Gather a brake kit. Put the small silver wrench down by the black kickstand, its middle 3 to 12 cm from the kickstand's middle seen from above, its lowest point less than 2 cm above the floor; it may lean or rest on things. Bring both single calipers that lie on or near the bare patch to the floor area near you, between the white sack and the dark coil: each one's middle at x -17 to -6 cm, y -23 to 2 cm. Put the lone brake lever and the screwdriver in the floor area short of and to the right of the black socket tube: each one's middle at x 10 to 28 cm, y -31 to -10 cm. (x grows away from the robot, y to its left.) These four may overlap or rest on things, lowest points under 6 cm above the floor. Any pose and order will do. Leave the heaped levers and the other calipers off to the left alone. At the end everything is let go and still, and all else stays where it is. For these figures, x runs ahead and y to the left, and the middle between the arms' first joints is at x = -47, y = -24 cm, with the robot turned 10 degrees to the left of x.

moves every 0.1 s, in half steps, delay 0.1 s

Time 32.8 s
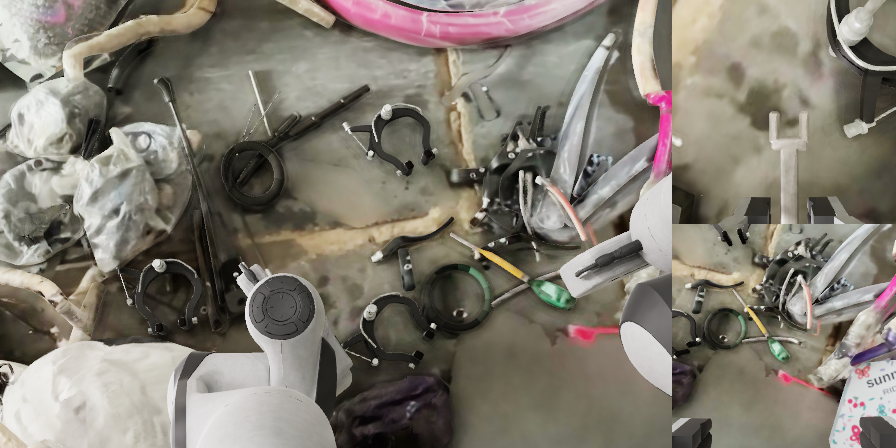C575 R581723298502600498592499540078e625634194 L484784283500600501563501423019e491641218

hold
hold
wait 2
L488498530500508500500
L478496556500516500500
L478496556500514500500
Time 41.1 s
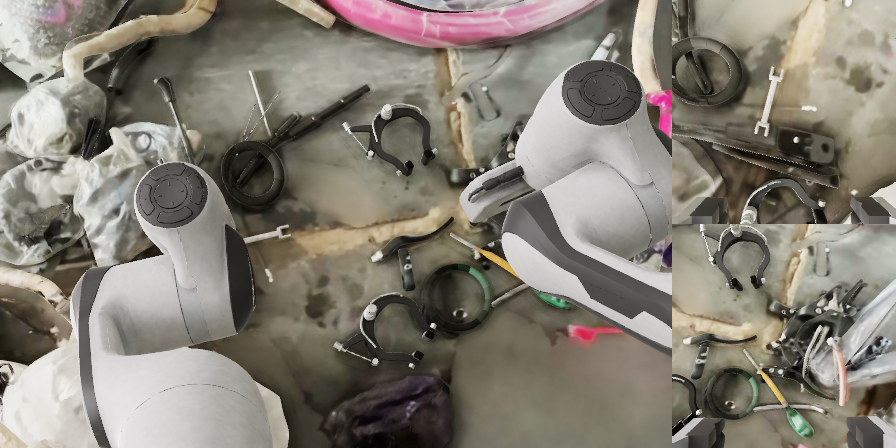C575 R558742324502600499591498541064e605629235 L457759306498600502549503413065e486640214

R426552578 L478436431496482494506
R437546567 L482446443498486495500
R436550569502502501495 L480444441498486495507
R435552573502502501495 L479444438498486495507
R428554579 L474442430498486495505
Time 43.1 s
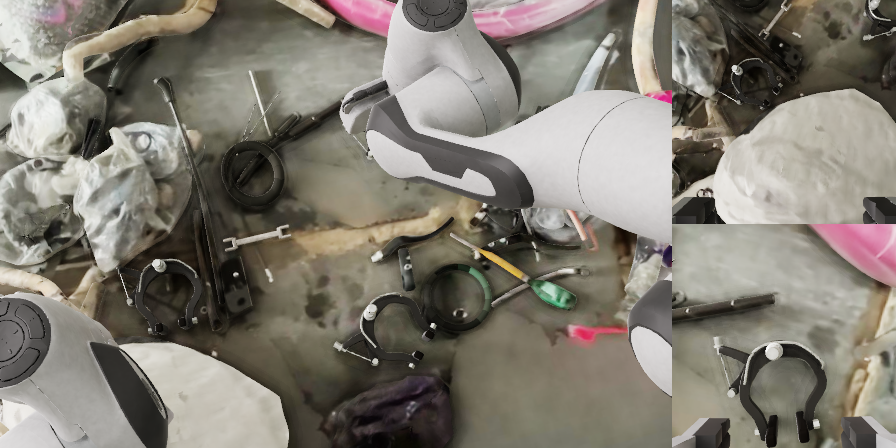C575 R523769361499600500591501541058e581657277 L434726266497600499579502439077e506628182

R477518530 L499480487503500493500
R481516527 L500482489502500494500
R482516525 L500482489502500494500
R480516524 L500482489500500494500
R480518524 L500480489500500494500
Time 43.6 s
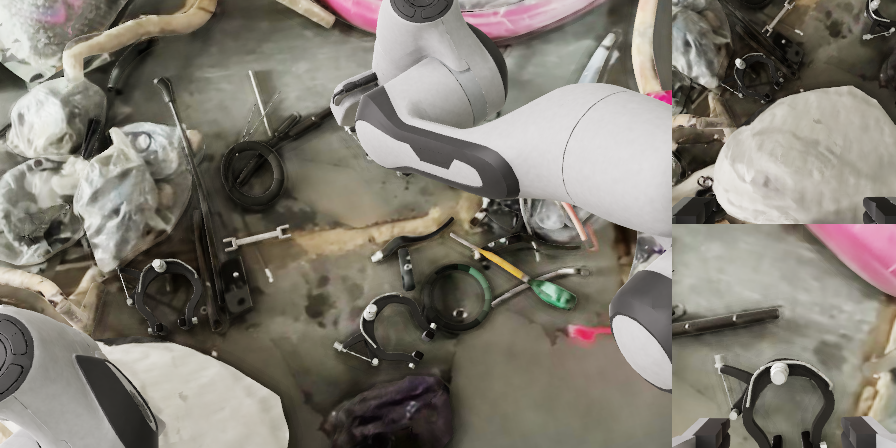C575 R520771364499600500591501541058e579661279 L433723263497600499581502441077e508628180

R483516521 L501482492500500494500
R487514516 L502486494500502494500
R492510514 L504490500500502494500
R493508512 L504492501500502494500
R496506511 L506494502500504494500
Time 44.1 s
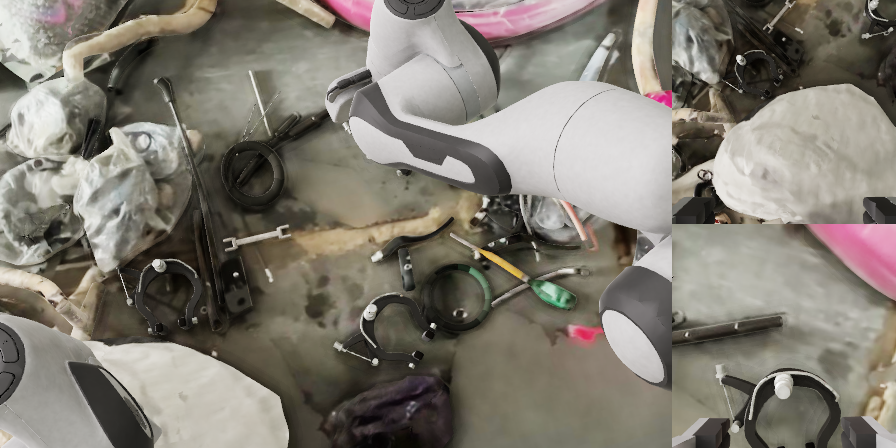C575 R518773366499600499591502541058e578663281 L432722261497600499582502442077e509627179

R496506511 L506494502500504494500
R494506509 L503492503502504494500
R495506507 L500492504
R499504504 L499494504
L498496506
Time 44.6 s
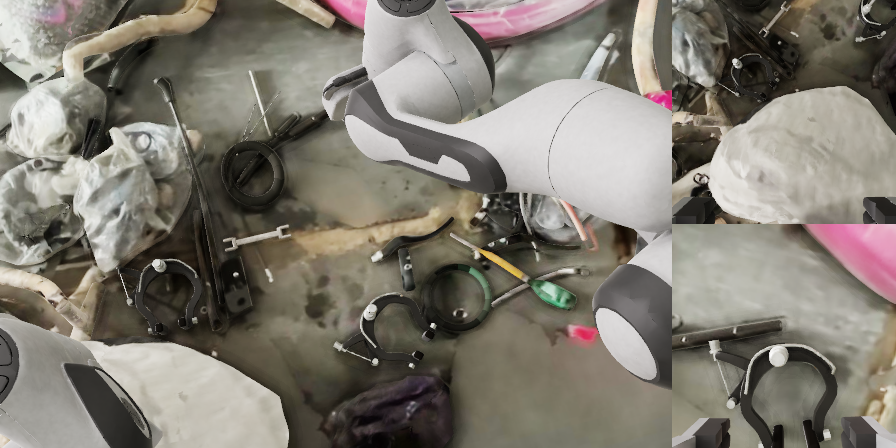C575 R517773367500600499591500541058e577665281 L433721261499600500581500441077e509627179

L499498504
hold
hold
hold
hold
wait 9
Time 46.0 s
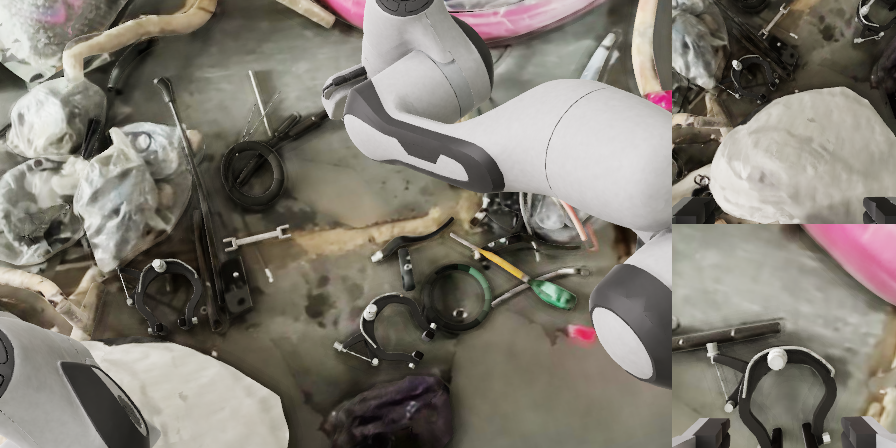C575 R517774367501600500591500540058e576666282 L433721261500600500581500441077e509627179

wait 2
R492504510
R482510523
R473518537
R463528550
R467548545
R475562537
R483562528
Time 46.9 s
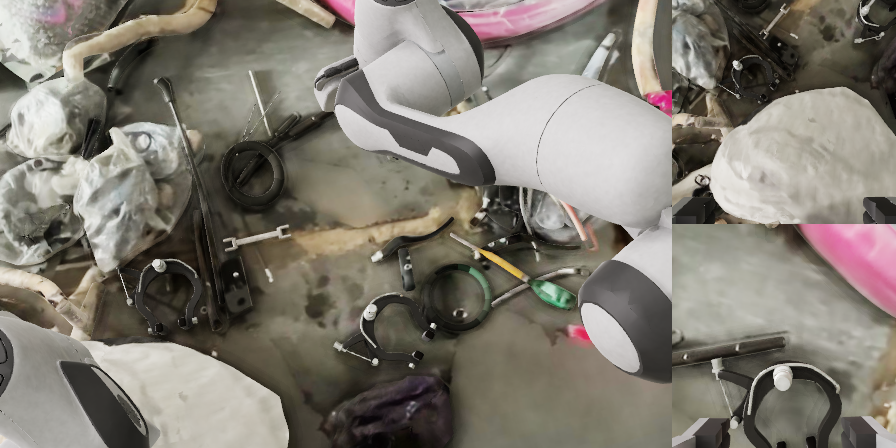C575 R515775370501600499591500541058e575669283 L433721262500600500581500441077e509627179

R487556523
R487546521
R487538521
R488534519
R490530520
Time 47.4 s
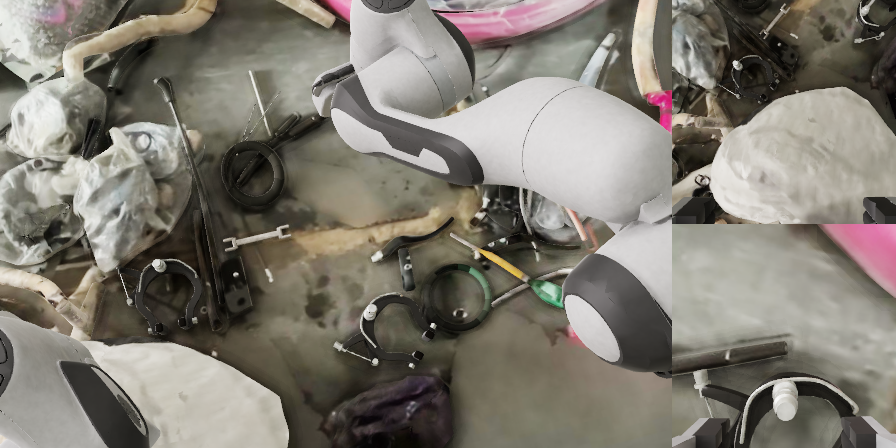C575 R514782371501600498591500540058e573675286 L433721262500600500581500441077e509627179

R490532520
R490534520506500502500
R490532520506500502500
R489528522507500503500
R489524522507500503500
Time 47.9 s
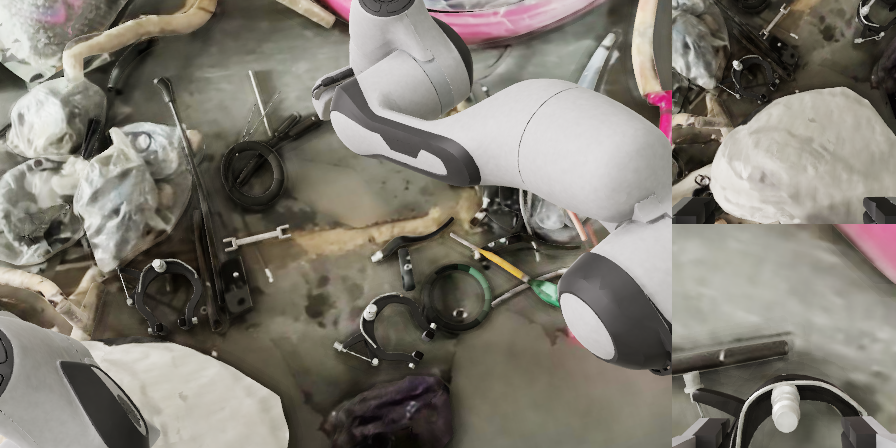C575 R514784371502600497591499540058e573677286 L433721262500600500581500441077e509627179

R489520522507500503500
R489518522507500503500
R489518522507500503500
R491518518
R493514512
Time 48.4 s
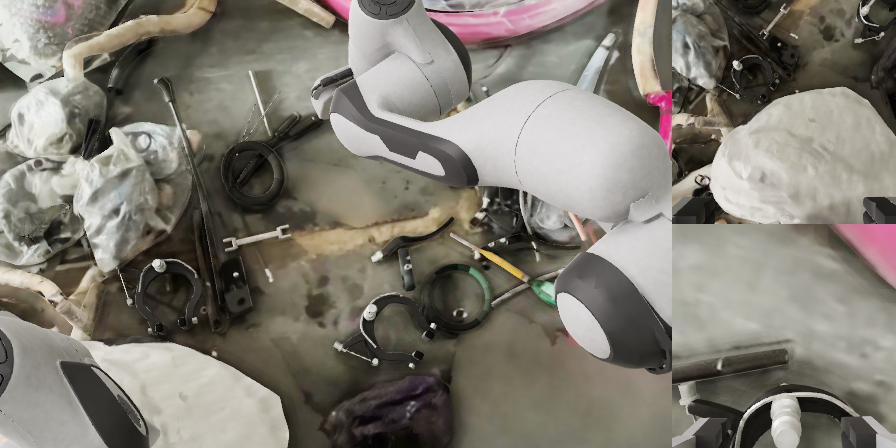C575 R513786372501600499591499541058e573678287 L433721262500600500581500441077e509627179

R495508507
R499500504
R499496502
R501494498
R501496496
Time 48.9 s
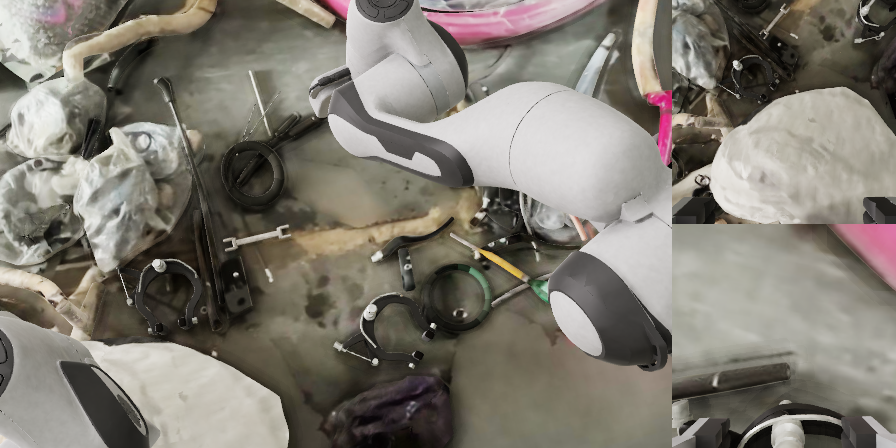C575 R512788374500600501591499541058e572680287 L433721262500600500581500441077e509627179

R501498496
R504498495
R504498495
R504498495
R504498495
R504498495
R504498495
R504498495
R503498497
R501496496
R501496496
R501496498
R501496498
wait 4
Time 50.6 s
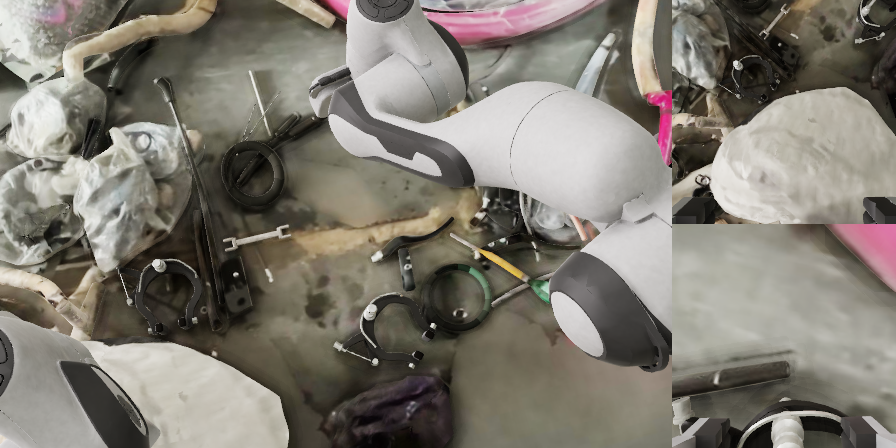C575 R513787374501600501591499541058e572680287 L433721262500600500581500441077e509627179

hold
R500500500497500501460
R500500500497500501460
R500500500497500501460
R500500500497500501477
R500500500497500501484
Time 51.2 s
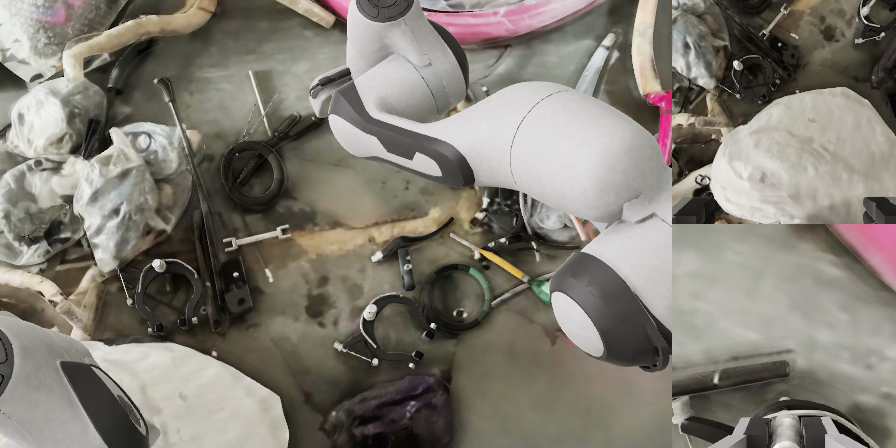C575 R513787374501600501591499541016e572680287 L433721262500600500581500441077e509627179

R500500500497500501484
R500500500497500501484
R500484500
R497468501
R497430501
R495394502
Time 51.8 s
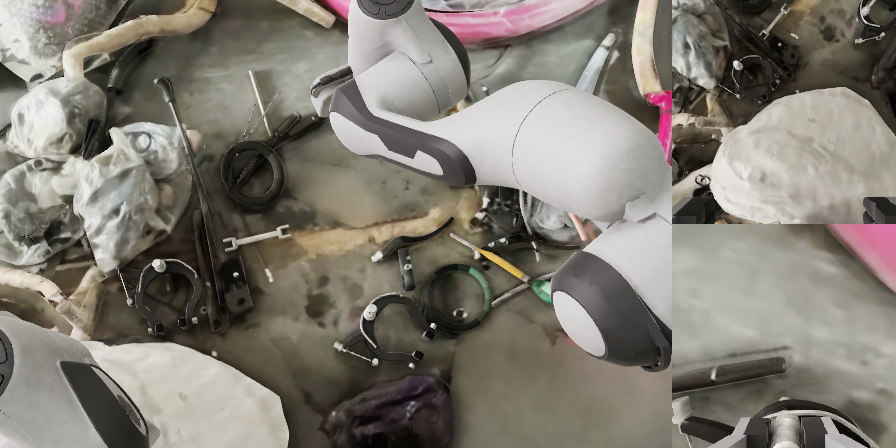C575 R513786373501600500592499540016e572679287 L433721262500600500581500441077e509627179

R494408500
R495434496
R497470492
R499496491
R498506493
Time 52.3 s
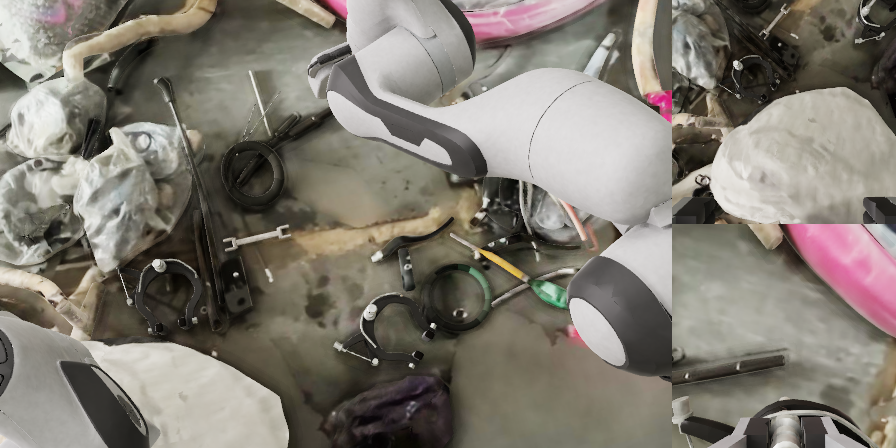C575 R513773374501600500592499540016e574673285 L433721262500600500581500441077e509627179

R498504495
R494500498
R495496502
R497496503
R499496504
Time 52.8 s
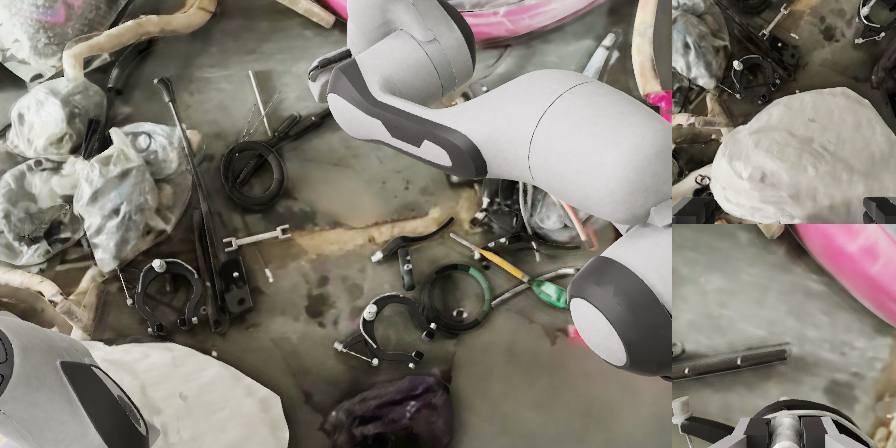C575 R513774373501600499592500540016e574672285 L433721262500600500581500441077e509627179

R499496504
hold
hold
hold
hold
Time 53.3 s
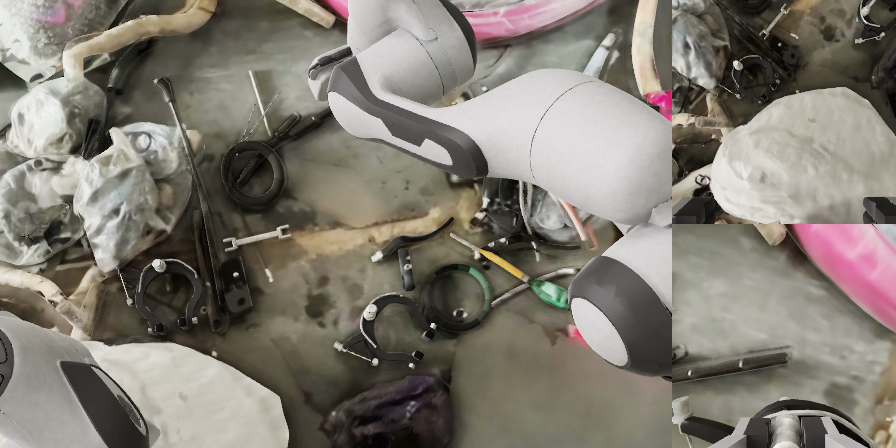C575 R513773374500600500591500540016e574672285 L433721262500600500581500441077e509627179

hold
hold
hold
R491490475501502498490
R479480449501504498490
R470478424
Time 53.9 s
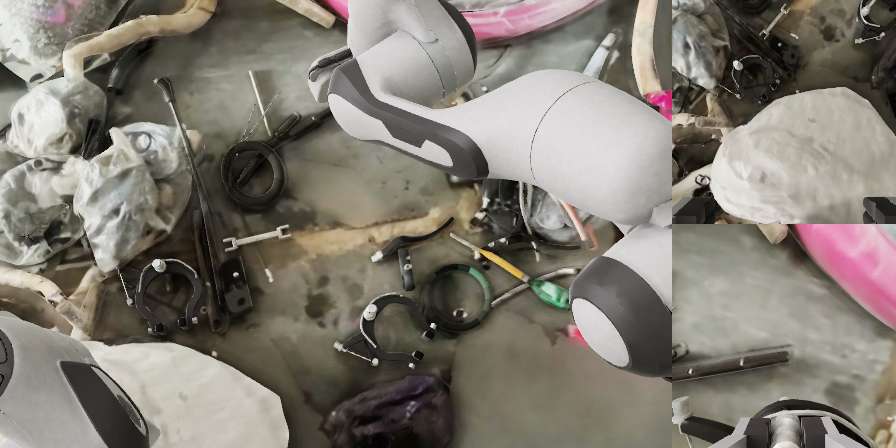C575 R512773373500600499591500541016e574671284 L433721262500600500581500441077e509627179

R464478406501508498490
R465482398501510498490
R469486398501512498490
R473490399503512499490
R474492402503512497490
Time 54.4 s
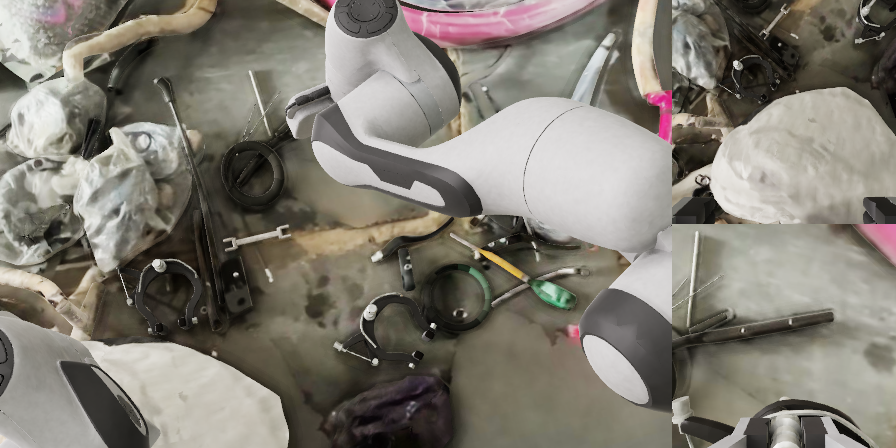C575 R505770357499600499592501540016e573663277 L433721262500600500581500441077e509627179

R474494402503512497490
R474494404501512496490
R471496405501510496490
R470498407503510499490
R470498408503510499490
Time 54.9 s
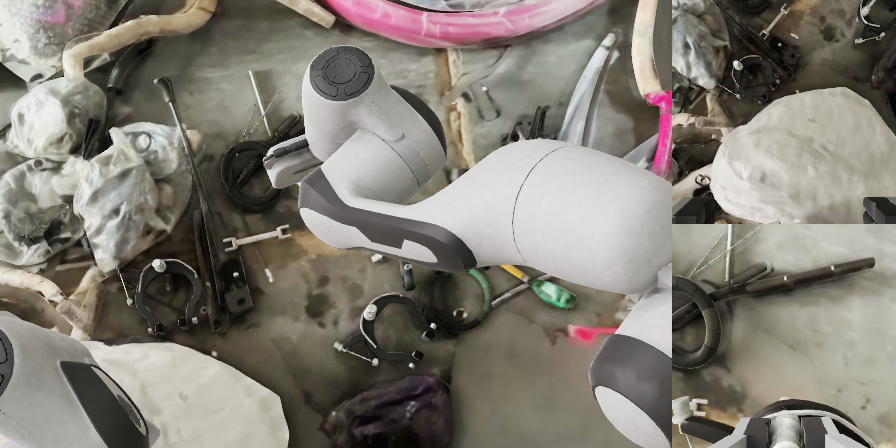C575 R499770339500600499593501536016e571656269 L433721262500600500581500441077e509627179

R470500408503512499490
R470502408503512497490
R470502408503512497490
R469504410503510497490
R469506410503510499490
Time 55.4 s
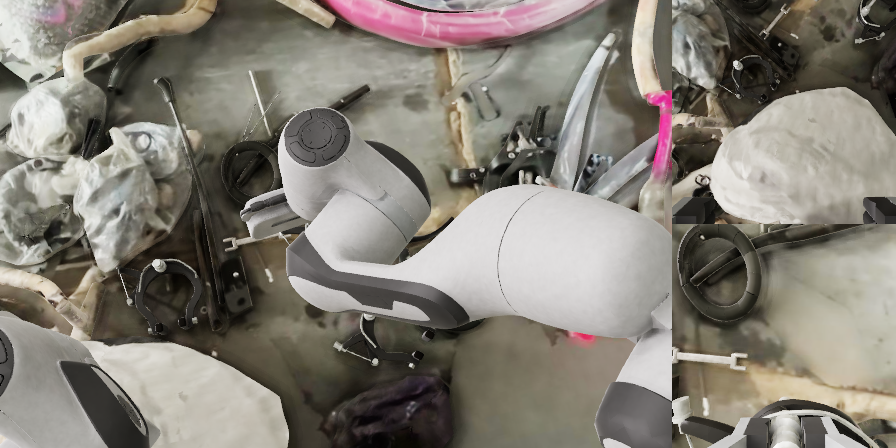C575 R492771321500600499594501533016e569653263 L433721262500600500581500441077e509627179

R468508412504510500490
R467510414504510500490
R467514414505510498490
R467516416503510497490
R466518418503510497490
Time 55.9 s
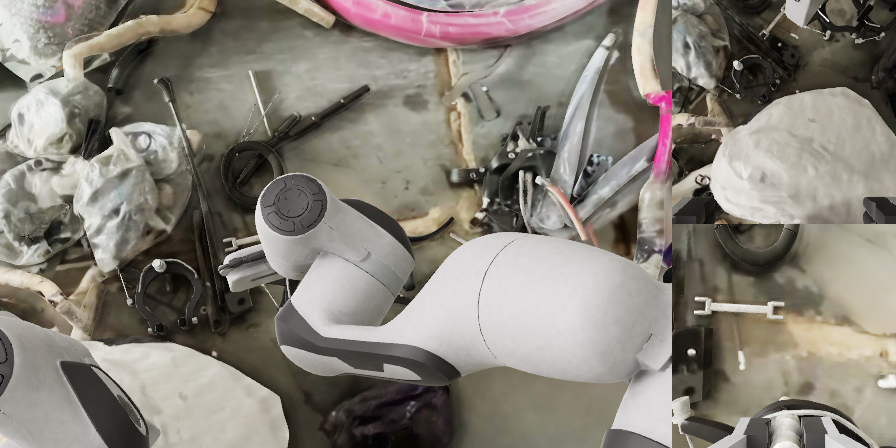C575 R486773303500600498595501530016e567651257 L433721262500600500581500441077e509627179

R466526424505510498490
R468530434505510498490
R472532446505508498490
R477530465505508498490
R481536482504506500490
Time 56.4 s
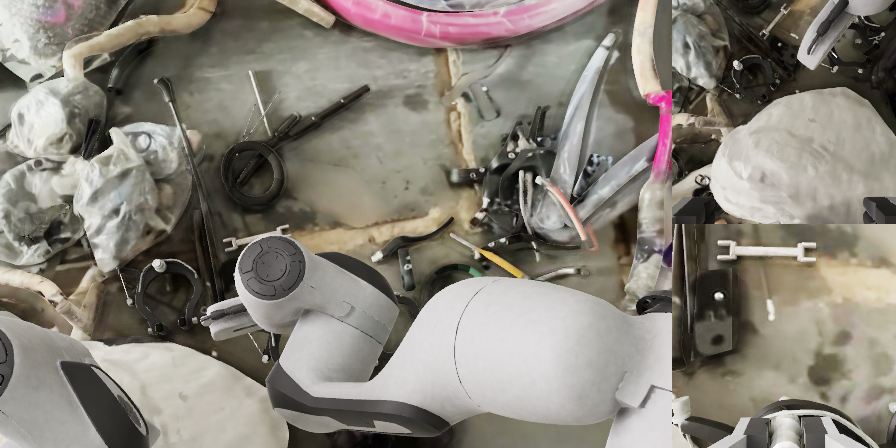C575 R482777288500600498596500527016e563651252 L433721262500600500581500441077e509627179

R485540494504506500490
R485542500505506498490
R485542500505506498490
R483538500505504498490
R481530503505504498490
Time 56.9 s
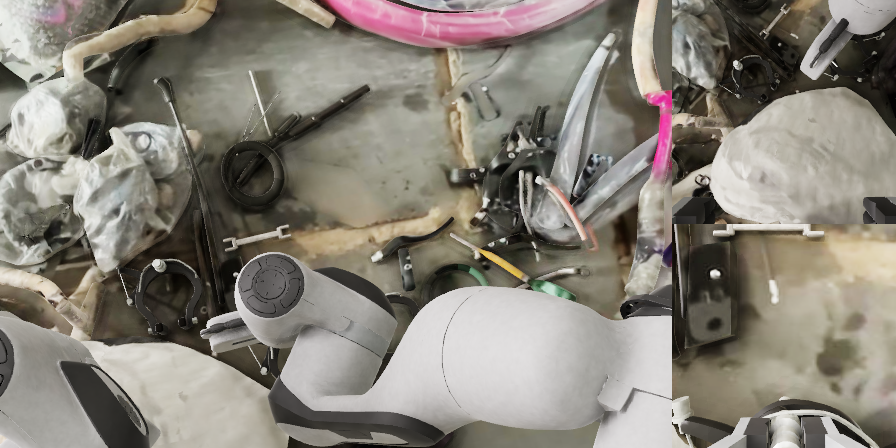C575 R481781285500600498597501525016e561652252 L433721262500600500581500441077e509627179

R483528506505504498490
R483528510507504498490
R482532512507504498490
R482530512507504498490
R482526512505502498490
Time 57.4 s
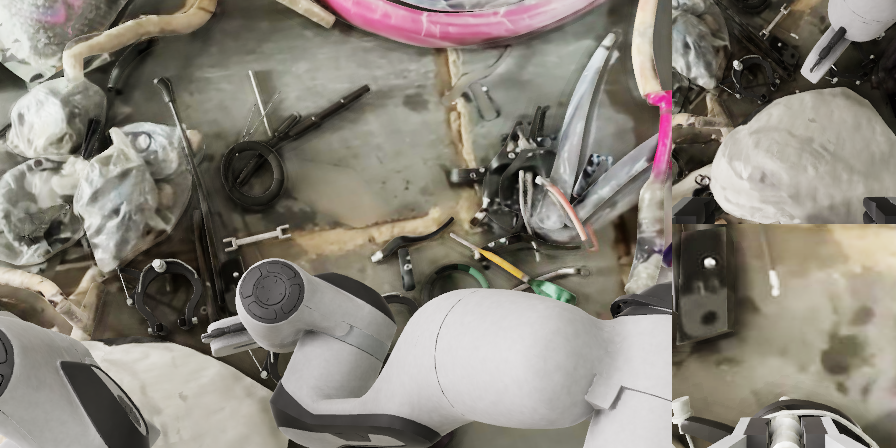C575 R481784284500600498597501525016e560654252 L433721262500600500581500441077e509627179

R482522512505502498490
R482518512505502498490
R480516513505502498490
R480514513505502498490
R482514512
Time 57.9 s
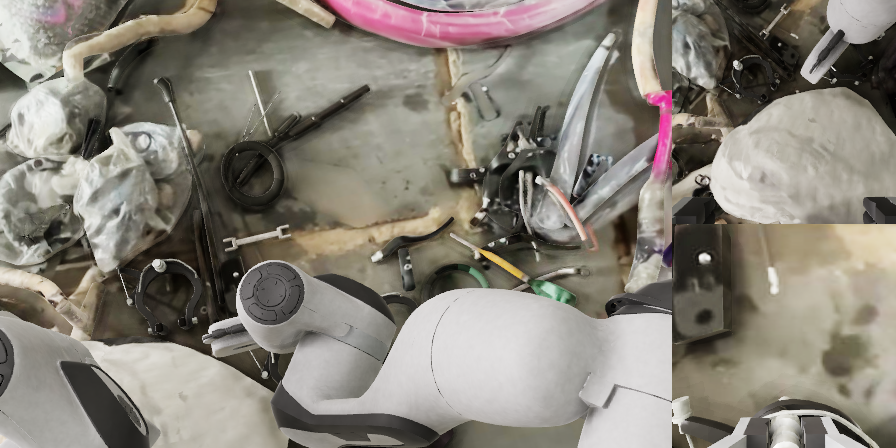C575 R481785284500600498597500525016e559655253 L433721262500600500581500441077e509627179

R488512508
R494508504
hold
hold
R504500500
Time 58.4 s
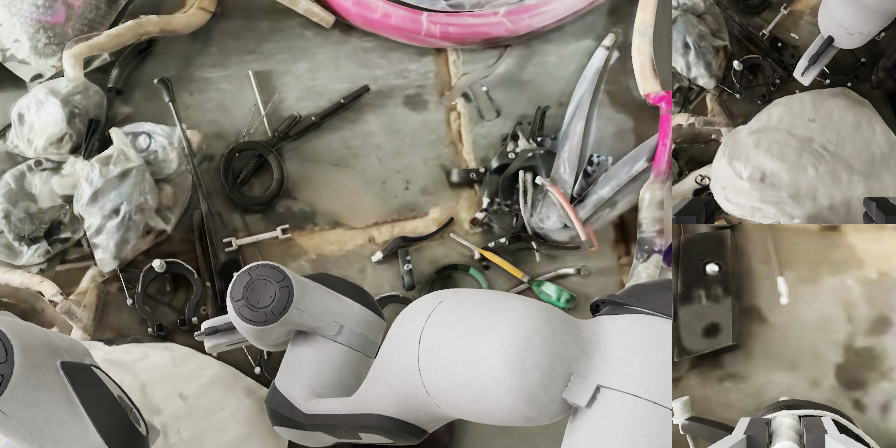C575 R479787286500600500597500524016e557657253 L433721262500600500581500441077e509627179

R504500500
R504500500
R504500500
R504500500
R504500500
R504500500
R504500500
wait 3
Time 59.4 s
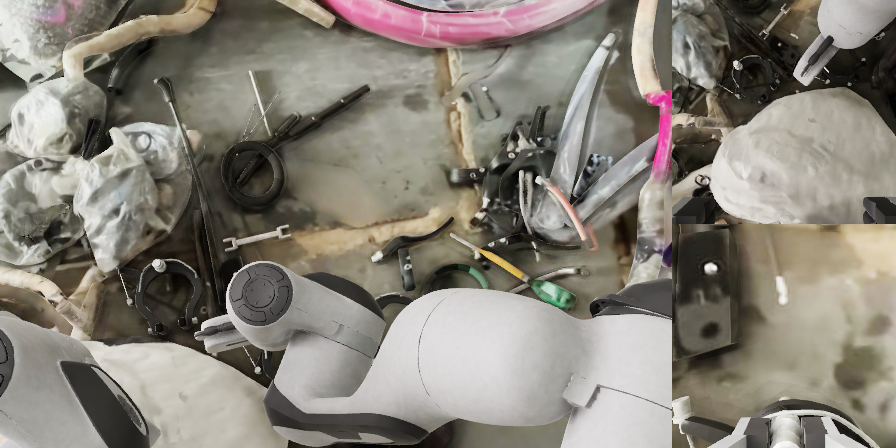C575 R479787286501600500597499524016e557657253 L433721262500600500581500441077e509627179

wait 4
R503500499500500500528
R503500499500500500528
R503500499500500500527
R498498499501500503506
R496496499
R496496499
